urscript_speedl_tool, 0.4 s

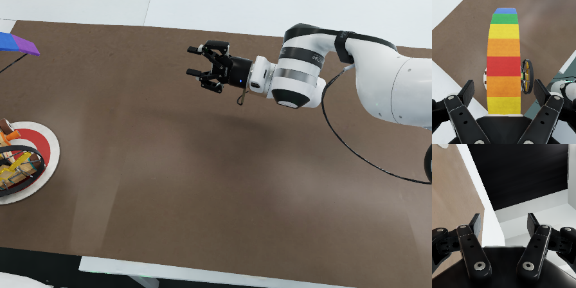R -72 673 633, -96 -3 28, 11 -95 28, 64. L -621 399 426, 43 86 27, 58 -3 -82, 87. Camera 859, -1 87 49, 100 1 0

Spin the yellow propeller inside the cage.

halt
